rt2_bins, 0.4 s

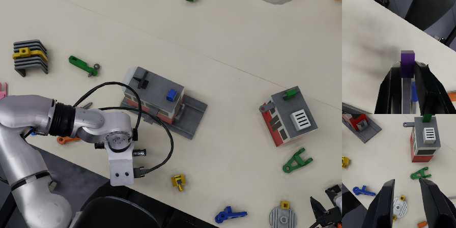R 232 -280 259, 53 49 -69, 68 -73 0, 27. L 162 109 58, -29 -4 -96, -49 86 11, 13. Camera 105 -42 946, 23 10 -97, 40 -92 0

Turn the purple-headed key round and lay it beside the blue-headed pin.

0 128 128 128 128 128 128 171 126 133 123 116 141 23 255
